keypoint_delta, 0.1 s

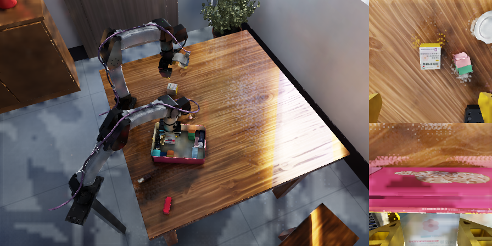R -75 1054 614, -3 100 2, 100 3 -7, 43. L -74 911 908, 9 100 -2, -24 0 -97, 93. Camera 1084, -1 84 54, 100 1 0

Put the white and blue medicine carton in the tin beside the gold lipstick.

R501498500510501504501498505 L500500500499500500499501500
